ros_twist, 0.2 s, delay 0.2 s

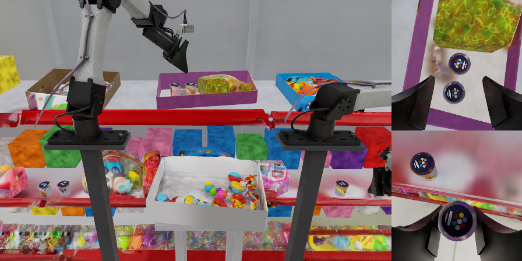R 198 -656 83, 84 15 -52, 17 -99 -1, 45. L 433 74 488, 24 -75 -62, -95 -30 0, 74. Camera -697 13 763, 90 1 -44, 1 -100 0

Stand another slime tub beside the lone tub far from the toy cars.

right_twist: {linear: {x: 0.146, y: 0.014, z: -0.040}, angular: {x: 0.00, y: 0.00, z: 0.00}}
right_gripper: {position: 0.034}
left_twist: {linear: {x: 0.011, y: -0.045, z: -0.070}, angular: {x: -0.03, y: -0.04, z: -0.10}}
left_gripper: {position: 0.074}
